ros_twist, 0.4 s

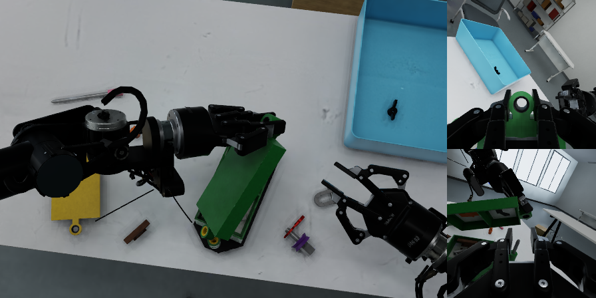R 349 -156 255, 51 86 -6, 82 -46 35, 30. L 424 -53 258, 32 -89 -33, -59 -45 67, 31. Camera 174 -2 1019, 25 3 -97, 11 -99 0

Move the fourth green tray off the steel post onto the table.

right_twist: {linear: {x: -0.090, y: 0.096, z: 0.028}, angular: {x: -0.03, y: -0.08, z: 0.45}}
right_gripper: {position: 0.030}
left_twist: {linear: {x: -0.015, y: -0.006, z: 0.038}, angular: {x: -0.44, y: 0.16, z: -0.01}}
left_gripper: {position: 0.000}
